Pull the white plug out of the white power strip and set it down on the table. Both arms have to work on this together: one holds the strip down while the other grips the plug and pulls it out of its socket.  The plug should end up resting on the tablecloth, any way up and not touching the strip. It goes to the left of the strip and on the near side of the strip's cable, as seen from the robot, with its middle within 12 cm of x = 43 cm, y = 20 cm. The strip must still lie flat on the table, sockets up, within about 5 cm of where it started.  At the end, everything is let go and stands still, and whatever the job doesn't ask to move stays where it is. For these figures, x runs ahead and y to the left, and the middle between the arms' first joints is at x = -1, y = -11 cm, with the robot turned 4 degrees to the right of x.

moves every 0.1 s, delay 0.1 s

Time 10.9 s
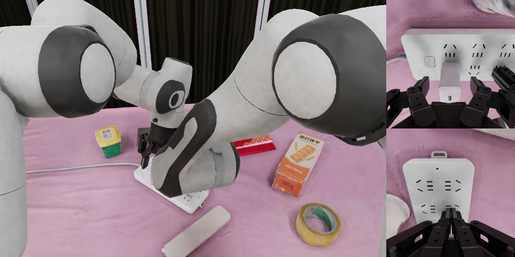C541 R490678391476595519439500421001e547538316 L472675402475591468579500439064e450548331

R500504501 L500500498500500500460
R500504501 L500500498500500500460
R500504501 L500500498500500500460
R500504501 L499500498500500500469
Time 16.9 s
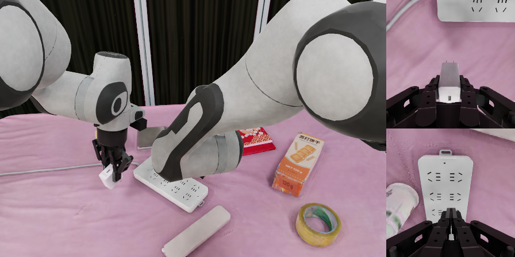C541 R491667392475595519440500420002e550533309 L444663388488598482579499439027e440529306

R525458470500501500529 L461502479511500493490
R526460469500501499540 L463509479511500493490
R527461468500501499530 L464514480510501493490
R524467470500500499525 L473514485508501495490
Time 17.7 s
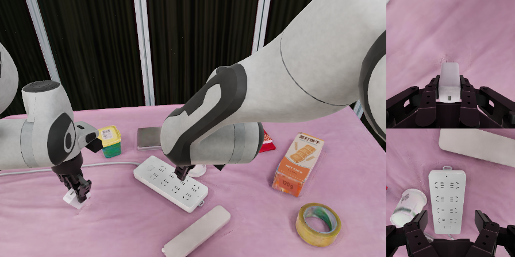C541 R500653385476595519439500421072e555525292 L425669376499600497580499439027e436525296

R516480478500501500511 L495523502
R515482479500500500510 L497523504
R514483480 L498521505
R512485481 L499519505
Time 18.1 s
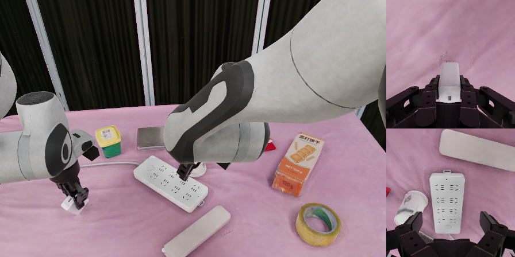C541 R503650383476595519439500420085e556523288 L423674374500600499580499439027e435526299

R511487483 L499517506
R510488483 L498517506
R509488484 L498514506
R509488484 L498514507
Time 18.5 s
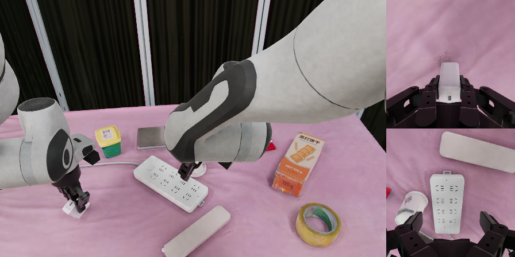C541 R503650383476595519440500420085e556523287 L423677374500600499580499440027e434527301

R509488484 L499513507
R509488484 L499511507
R509488484 L499510507
R509488484 L499508507
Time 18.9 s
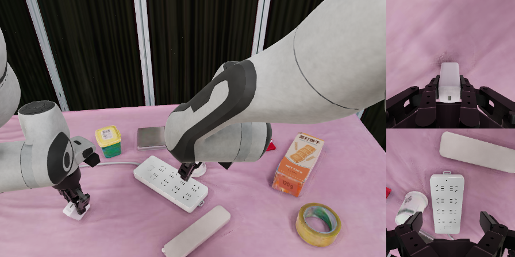C541 R503650382476595518439500420085e556523286 L423679374501600499580499440027e433528303

R508487487 L499507508
R506486493 L499507508
R502486498 L499507508
R500489502 L499507508
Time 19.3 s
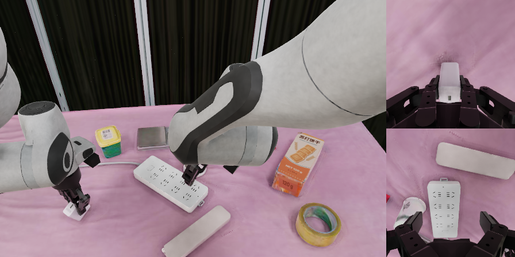C541 R506649378476596517439499421085e556522282 L423679374501600499580499440027e433528303

R498493504 L499507508
R498495505 L499507507
R498496505 L500505505
R498496505 L500503505
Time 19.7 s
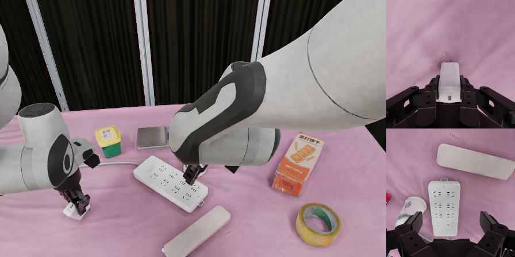C541 R506648377476595518439500421085e557522280 L423680375501600500580500439027e433528304

R497496505 L500501504
R497496505 L500501502
R497495505 L500501502
R497495506 L500501501
R497495506
R497495506 L500501501
R497495506 L500501501
R497495506 L500501501
R497495506
R497496505
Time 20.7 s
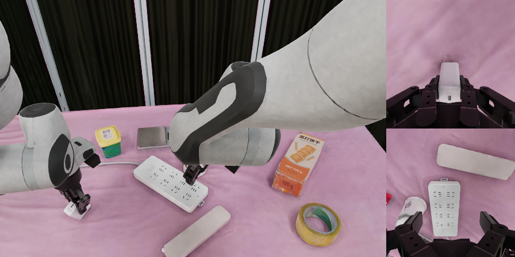C541 R506647378476595518439500421085e557522280 L423680376500600501579500439027e433529305

R497497505
R498498504
R498499503
R498500503
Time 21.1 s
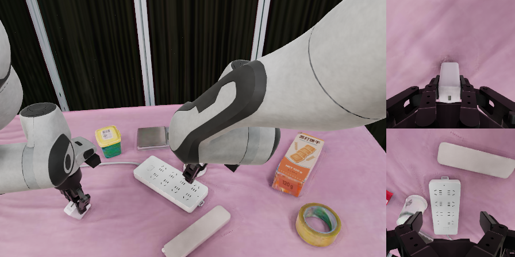C541 R506647378476595519439500421085e557522280 L423680376500600501579500438027e433529305

R498500503
R498500503
R498500503
R498500503
R499500503
R499501502
R499501502
R499502501
R499502501
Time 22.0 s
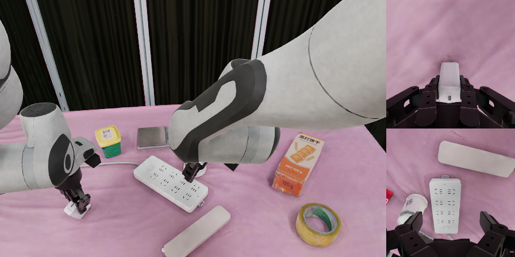C541 R506646378476595519439500421085e557522280 L423680376500600501579500438027e433529305

R499502501
R499502501
R499502501
R499502501
R499502501
R499502501 L500501500499499500528
R500502501 L500501500499499500528
R500502501 L500501500499500500528
R500502501 L500501500499500500520
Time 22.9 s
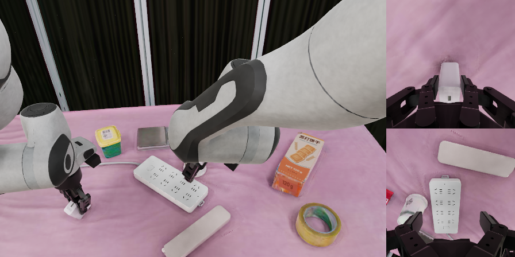C541 R506646378476595519439500421085e557522280 L422681376500600500579500439041e433529306

R500502501 L500498500500500500508
R500502501 L500495500
R499502501 L500493500
R499502501 L500492500
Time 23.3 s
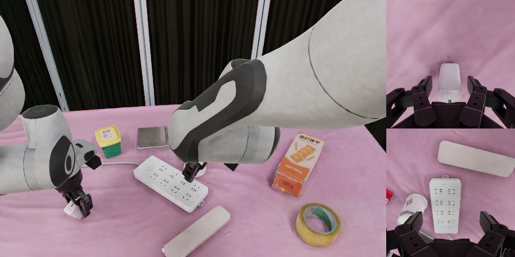C541 R506646379476595519439500421085e557522280 L422682376501600499579499439055e432530307

R499502501 L501492500
R499502501 L501492499
R499502501 L501493499
L501493498
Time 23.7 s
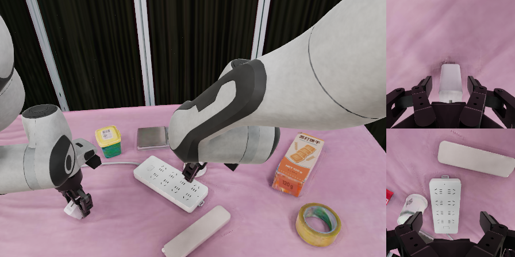C541 R506646378476595519439500421085e557522280 L422682376500600499579499439055e432530307

L501481498501500501508
L501469498501500501508
L501449498500500500522
L501433496500500500515
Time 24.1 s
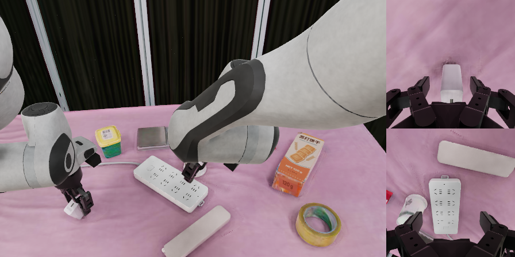C541 R505647379476595518439500421085e557522280 L422680377500600500579500439063e433529305

L502433495500500500521
L504439493501500499509
L506459491501500498507
L508478490
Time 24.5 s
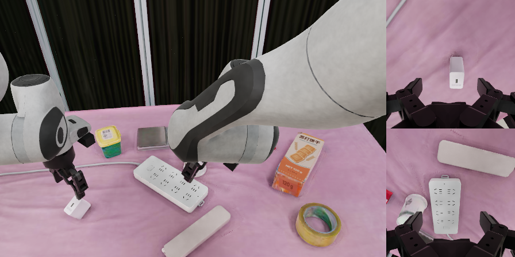C541 R505647379476595519439500421085e557522281 L420663378497600500579502439085e436524293

L509492489499500497500
L509499488499500497500
L509500488499500496500
L509499489499500497500
